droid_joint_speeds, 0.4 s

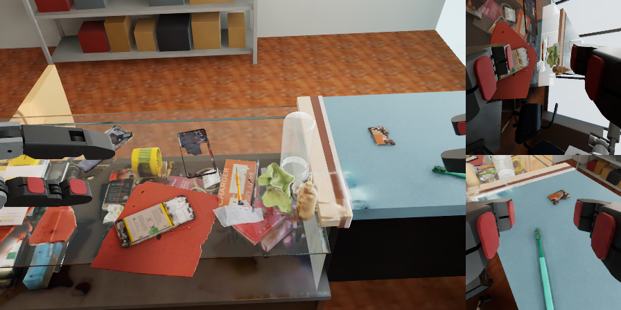R joints 11 41 101 11 -142 -100 80, 601 -477 84, 45 72 -53, 85 -53 0, 106. L joints 15 65 -89 -94 -83 113 -69, 493 252 161, 40 -76 -51, 2 -55 83, 106. Camera -3 -2 676, 71 0 -71, -3 -100 -3

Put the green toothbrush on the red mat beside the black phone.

[-0.01, 0.00, -0.05, 0.17, 0.05, 0.10, -0.12, 0.00, 0.00, 0.00, 0.00, 0.00, 0.00, 0.00, 0.00, 0.00]
